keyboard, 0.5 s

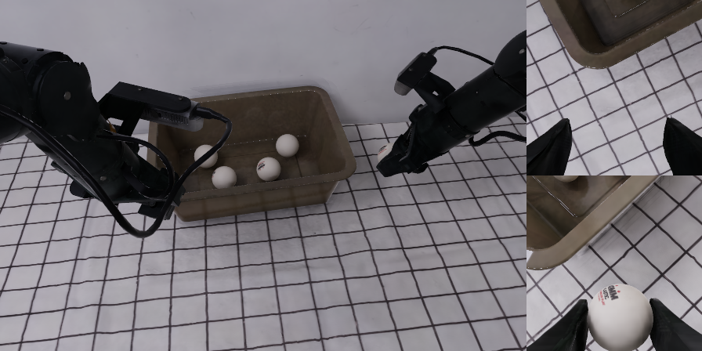R 173 451 454, -45 85 26, 59 6 81, 39. L -157 388 331, 8 95 31, 94 4 -34, 63. Camera 544, -3 73 69, 100 4 0

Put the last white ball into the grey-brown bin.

R> a76 r53 w36 i2 e5 x4
